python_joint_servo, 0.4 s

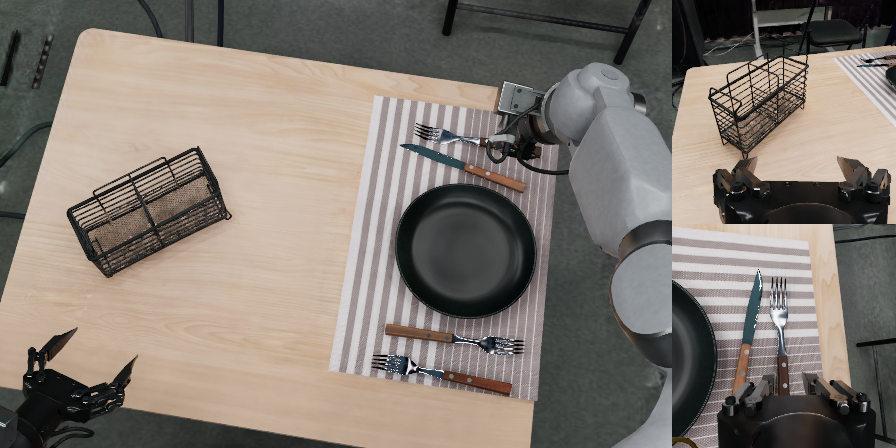R joints 28 75 -110 38 60 -2 -43, 722 -160 51, 26 23 -94, 96 -5 26, 30. L joints 120 -71 -70 -136 -27 31 30, 293 327 154, 77 -22 -60, -25 -97 3, 88. Camera 119 -5 1285, 32 5 -95, 16 -99 0
right.servo_j([0.485, 1.303, -1.920, 0.657, 1.042, -0.031, -0.751])
right.gripper.move(0.030)
left.servo_j([2.090, -1.232, -1.218, -2.367, -0.479, 0.536, 0.528])
left.gripper.move(0.088)

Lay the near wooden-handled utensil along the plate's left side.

right.servo_j([0.645, 1.151, -1.868, 1.051, 0.975, -0.181, -0.666])
